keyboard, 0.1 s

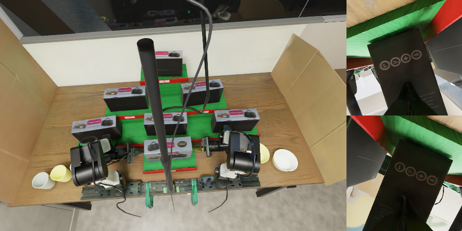R 82 884 369, -93 36 11, 6 41 -91, 0. L -182 884 346, 89 40 21, -6 -35 93, 0. Camera 972, -2 84 54, 100 3 0

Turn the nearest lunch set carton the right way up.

R> d1 f3 s1 l1 L> a1 f3 s1
